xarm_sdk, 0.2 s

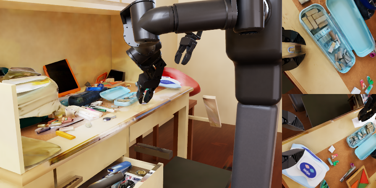R 427 -349 338, 21 40 -89, 89 -46 0, 45. L 467 10 198, 40 -28 -87, -57 -82 0, 20. Camera -146 1137 528, 47 -85 -23, -88 -48 0
right.set_servo_cartesian([426.8, -348.6, 338.1, 179.9, -26.9, 62.9])
right.set_gripper_position(402)
left.set_servo_cartesian([466.7, 10.4, 198.3, 179.8, -29.5, -34.4])
left.set_gripper_position(178)

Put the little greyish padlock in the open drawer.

right.set_servo_cartesian([426.8, -348.6, 338.2, 180.0, -26.9, 62.8])
right.set_gripper_position(415)
left.set_servo_cartesian([467.9, 10.5, 210.2, 179.9, -30.0, -34.3])
left.set_gripper_position(0)
